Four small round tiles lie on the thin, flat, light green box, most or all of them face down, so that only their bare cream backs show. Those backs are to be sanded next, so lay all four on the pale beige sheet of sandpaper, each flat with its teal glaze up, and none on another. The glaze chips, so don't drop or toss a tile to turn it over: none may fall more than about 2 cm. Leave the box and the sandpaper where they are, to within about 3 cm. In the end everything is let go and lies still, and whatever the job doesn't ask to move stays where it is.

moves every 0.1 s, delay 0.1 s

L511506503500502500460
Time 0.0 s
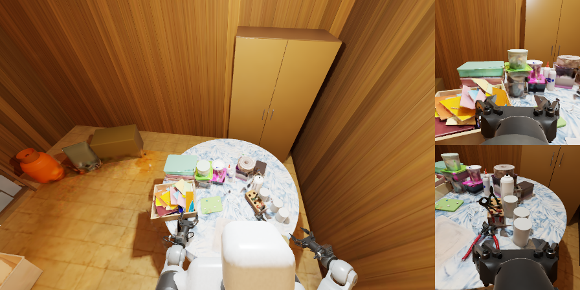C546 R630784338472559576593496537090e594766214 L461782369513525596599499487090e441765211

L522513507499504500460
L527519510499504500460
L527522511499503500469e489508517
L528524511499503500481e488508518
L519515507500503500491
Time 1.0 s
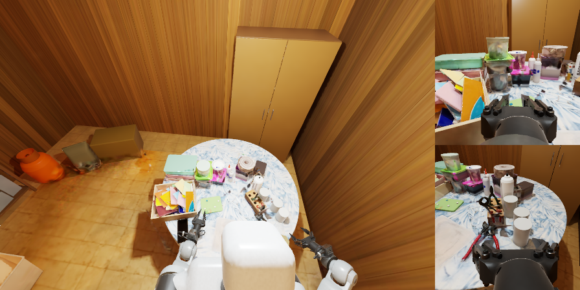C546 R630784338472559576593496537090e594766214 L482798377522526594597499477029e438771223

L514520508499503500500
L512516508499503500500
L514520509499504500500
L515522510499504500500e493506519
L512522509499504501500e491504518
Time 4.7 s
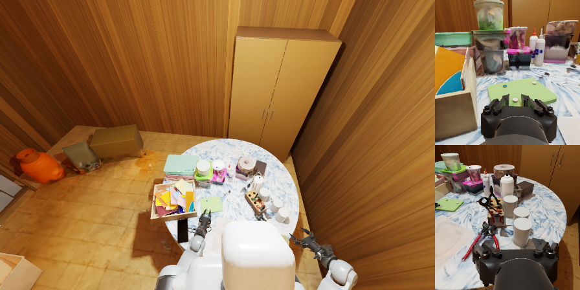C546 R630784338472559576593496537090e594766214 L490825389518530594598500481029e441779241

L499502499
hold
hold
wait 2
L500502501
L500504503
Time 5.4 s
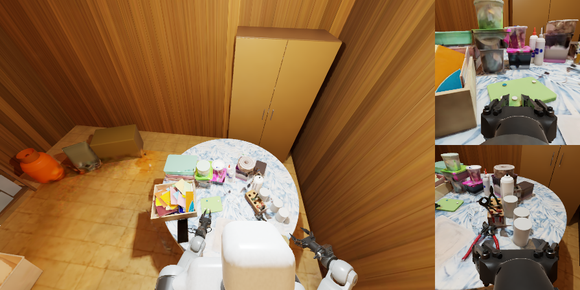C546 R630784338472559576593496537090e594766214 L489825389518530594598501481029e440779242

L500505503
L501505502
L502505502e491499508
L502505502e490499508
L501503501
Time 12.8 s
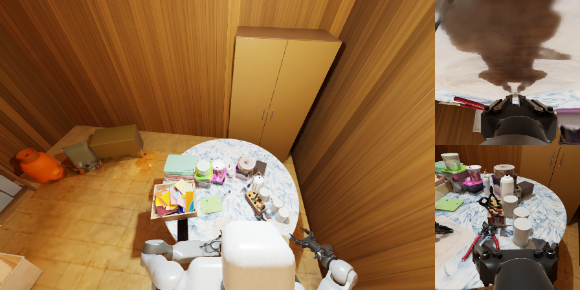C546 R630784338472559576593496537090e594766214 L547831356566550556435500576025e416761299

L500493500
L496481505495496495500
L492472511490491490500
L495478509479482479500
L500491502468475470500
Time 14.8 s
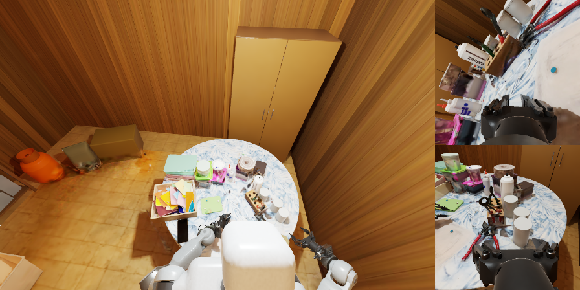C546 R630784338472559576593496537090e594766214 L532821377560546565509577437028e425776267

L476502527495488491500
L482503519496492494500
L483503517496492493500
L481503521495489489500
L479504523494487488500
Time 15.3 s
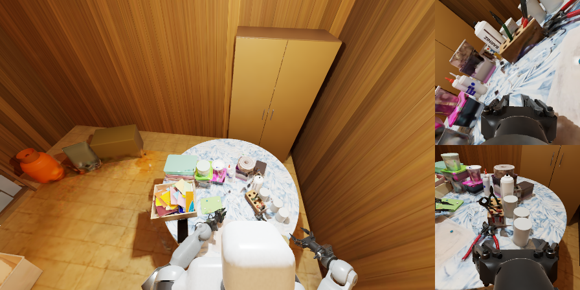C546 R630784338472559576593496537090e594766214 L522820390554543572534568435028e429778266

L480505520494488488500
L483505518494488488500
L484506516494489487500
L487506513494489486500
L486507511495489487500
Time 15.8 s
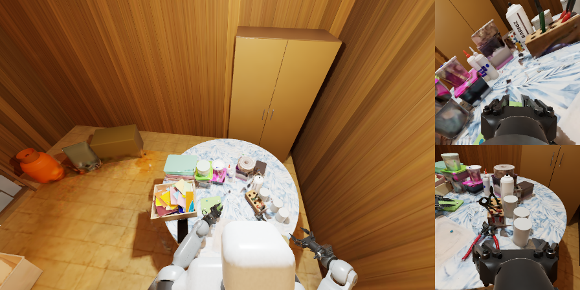C546 R630784338472559576593496537090e594766214 L515821399549539578558551437028e436780264

L490507509495490486500
L491507508495491486500
L493506504496494492500e500500501
L494506503496494492500e498500501
L495505504496493489500
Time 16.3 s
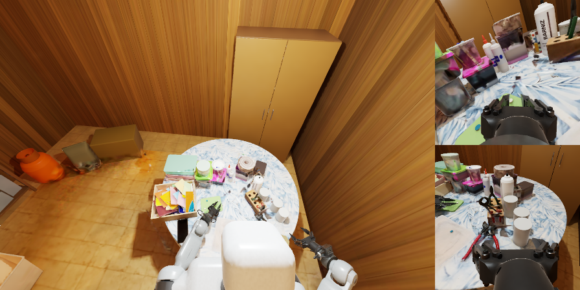C546 R630784338472559576593496537090e594766214 L511823403545536582577530444028e443782262

L496504503497495492500
L496506502497495491500
L495505503496492487500e503501500
L495508503495491485500e502500500
L496508502496493486500
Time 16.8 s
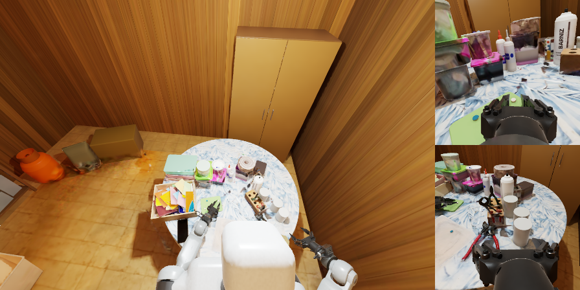C546 R630784338472559576593496537090e594766214 L510824405542532585588508453028e445783262

L497505502497496492500
L498505499498499498500
L499503499
L500502499
L499502499
L499502499
L500502499
L500502499
hold
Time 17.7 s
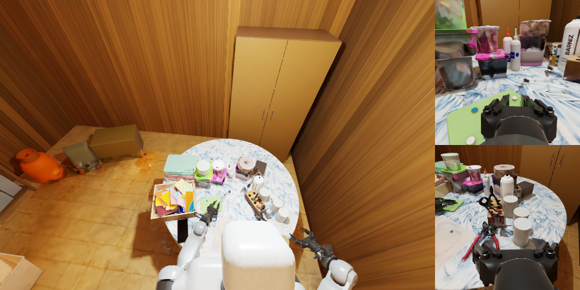C546 R630784338472559576593496537090e594766214 L509825406542531586590500456028e447783262

hold
hold
L501502502
L501504505
L501501505
L502501504e489498509
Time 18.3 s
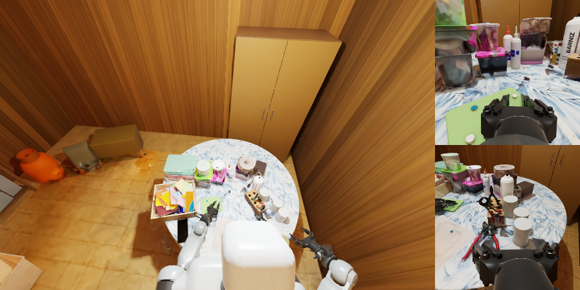C546 R630784338472559576593496537090e594766214 L509827407541532585590500456028e446783263

L503502504e486497511
L502504505
L502503505501500500500
L501501503
Le495499503
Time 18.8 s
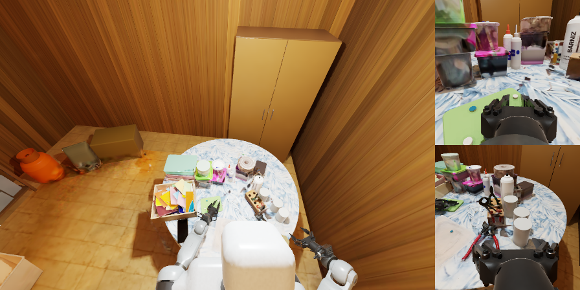C546 R630784338472559576593496537090e594766214 L510828408541531586590500457028e444782266

Le495499503
hold
hold
hold
L500500501500500500479
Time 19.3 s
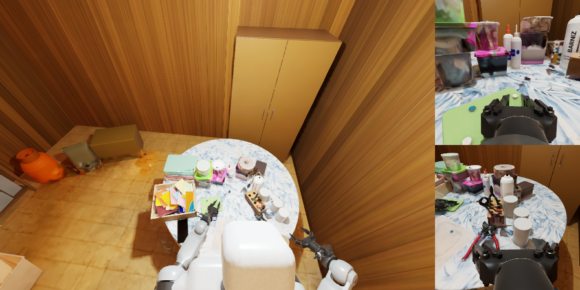C546 R630784338472559576593496537090e594766214 L510828408541531586590500457028e443782267

L501500502500500500479
L500500501500500500486
Le491498504
L500495500494500503500e487496508
L500491500488500506500
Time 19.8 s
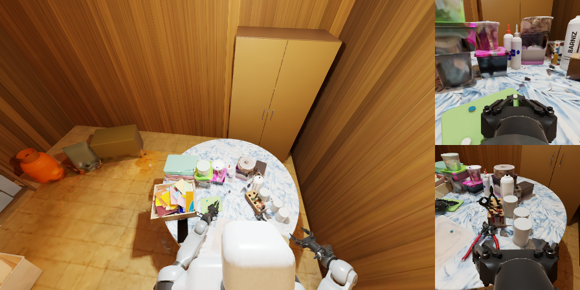C546 R630784338472559576593496537090e594766214 L510828409541535584590500457012e441781269

L501486498490502510505
L503483496494506514500
L503486499498504509500
L503490502
Le494498503
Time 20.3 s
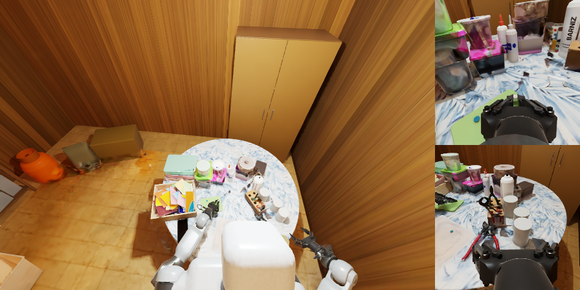C546 R630784338472559576593496537090e594766214 L510824408537550578588509453012e438780274

Le494498502
hold
hold
hold
hold
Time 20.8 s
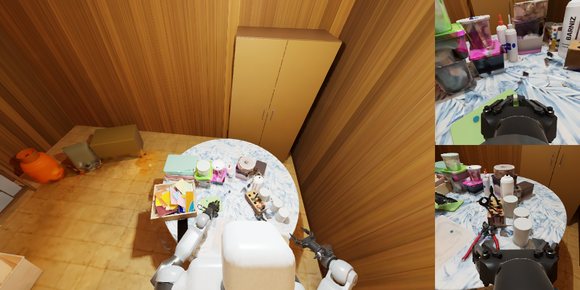C546 R630784338472559576593496537090e594766214 L510824408537550578588509453012e437779274

hold
hold
hold
L500500500508512518500
L500500500517524537500
L501500499519528544500
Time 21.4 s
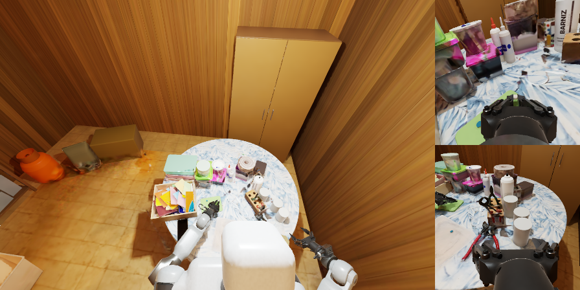C546 R630784338472559576593496537090e594766214 L509824408537549579573538443012e430775280

L504501497518528544500
L503501498518529544500
L502501499518528544500
L500501499519528544500e484475530
L501502499519528544500e488477526
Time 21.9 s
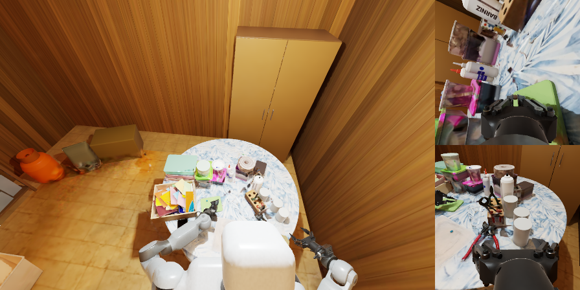C546 R630784338472559576593496537090e594766214 L511823408538549578487587452012e416761298

L500503499518527544500
L500502499518527544500
L505502489512521529500
L511502478506514514500e494496498
L518501470503511507500e495504490
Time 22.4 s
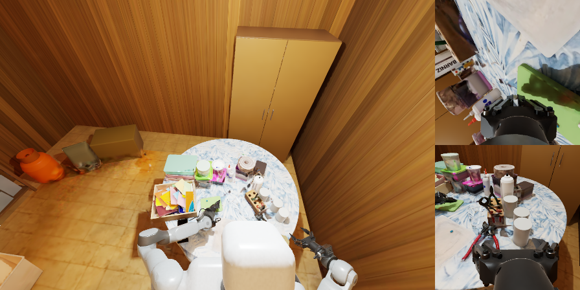C546 R630784338472559576593496537090e594766214 L512823405540550577428569492012e412751309

L520502466502509504500
L520501466502509504500
L511502479501505503500
L511502480501505503500
L515502474503508505500e499505492
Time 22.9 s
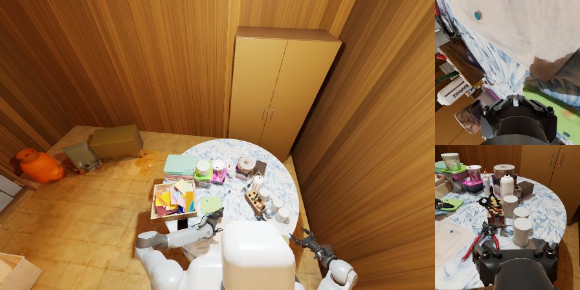C546 R630784338472559576593496537090e594766214 L520824391547550573423563506012e410751306

L516502472502508505500e499505491
L515503472503509505500
L517502471505511506500
L511504479502507504500
L510502483503507505500
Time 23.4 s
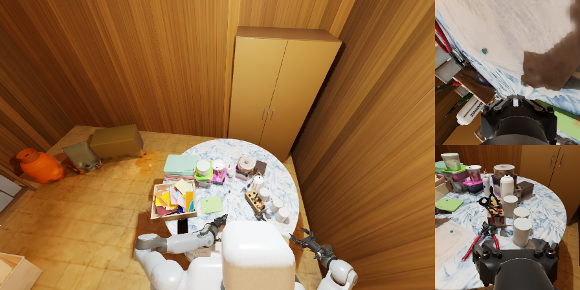C546 R630784338472559576593496537090e594766214 L527825376554550567420555524012e410752304

L512502480506510507500
L514505475506511508500
L513505478506511509500
L512503483506511508500
L510504485507510508500e502501501
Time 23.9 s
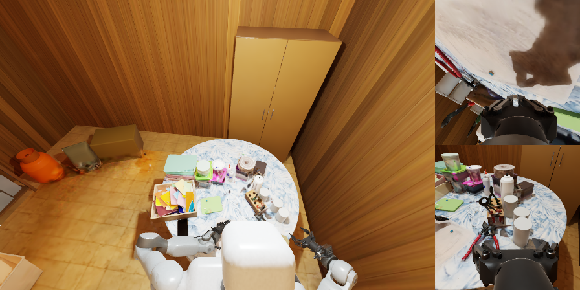C546 R630784338472559576593496537090e594766214 L533826366560550562420539545012e410751306

L508505487508510508500e502501501
L508506487507510508500
L503505494504506505500
L503503497505506505500
L503504495506508507500
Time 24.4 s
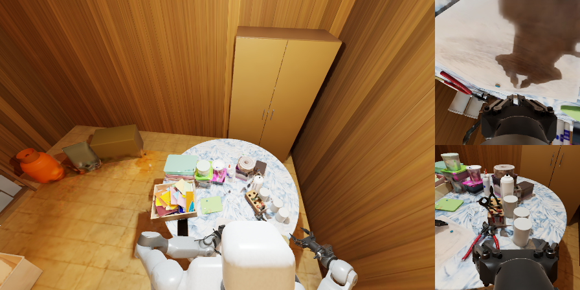C546 R630784338472559576593496537090e594766214 L536828361563550559424523561012e411751307

L502504496504505505500
L502503497505505505500
L503504496507508507500
L502504498505506505500
L501504499506506505500
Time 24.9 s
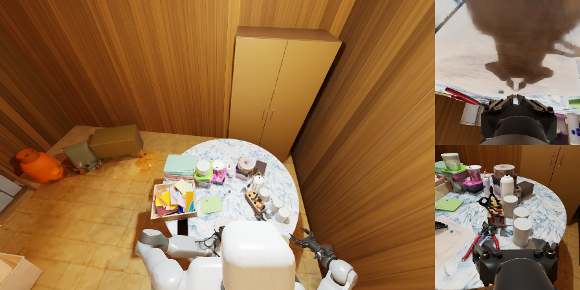C546 R630784338472559576593496537090e594766214 L537830359565551557430511571012e412749310

L502505497508509507500
L501505498505506505500
L500502501
hold
hold
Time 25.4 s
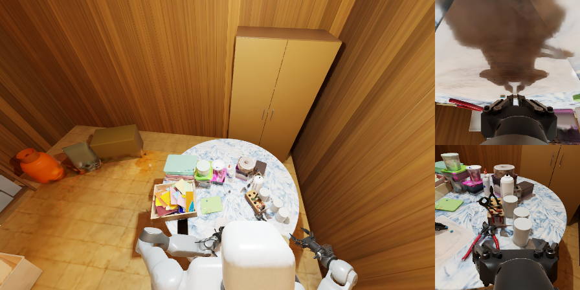C546 R630784338472559576593496537090e594766214 L537831358566551555436500577012e412748311

L501500500500500500517
L500499500500500500517
L500496500500499500513
L500492500
L495481503494496495500
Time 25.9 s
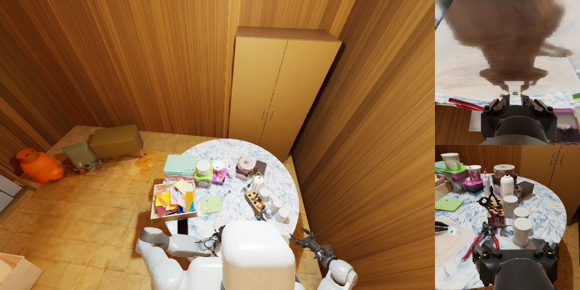C546 R630784338472559576593496537090e594766214 L537830357566551555436500577028e411748310

L489471507489492490500
L493477506479482479500
L501490501469475469500
L502499497465473467500
L499499501466472468500
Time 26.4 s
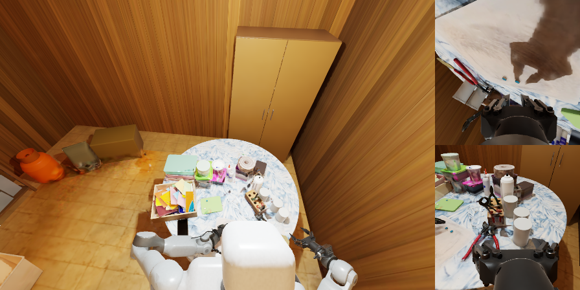C546 R630784338472559576593496537090e594766214 L535823359567551555426556538028e407750303

L500497501466472468500e500522466
L500498500465472468500e502522464
L499498501465472468500
L499498501466472468500
L499497501466472468500
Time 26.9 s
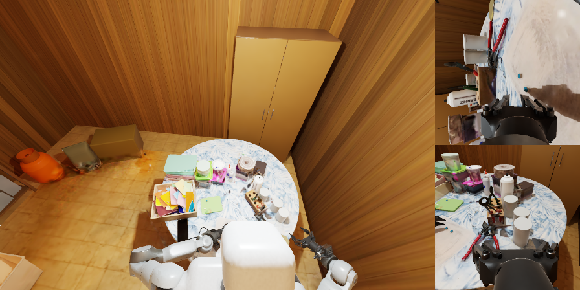C546 R630784338472559576593496537090e594766214 L535823359567550555465586463028e407759289

L500498501466472468500
L489497508479476478500
L479498512491481488500e506510469
L471498515497484494500e503506474
L468498516498485497500
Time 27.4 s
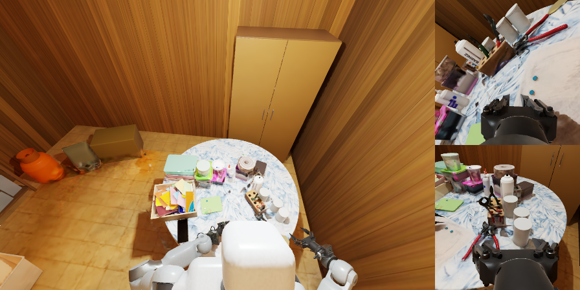C546 R630784338472559576593496537090e594766214 L529822363562548562521567428028e410766274

L472498514499487499500
L472498514499487499500
L471499515499487498500
L472498515500488498500
L471500515499486497500e510507481
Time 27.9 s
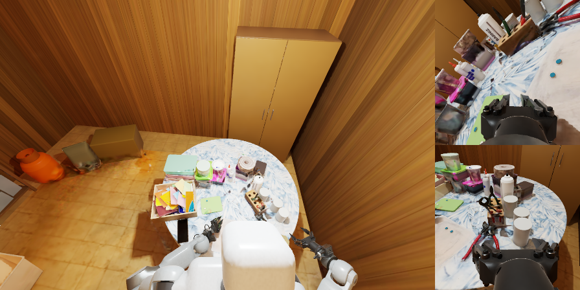C546 R630784338472559576593496537090e594766214 L515821372547547575539565435028e411767266

L469501516499484495500e514510478
L477501511499489496500
L477503510499488496500
L473502513499484493500
L473504512499483491500
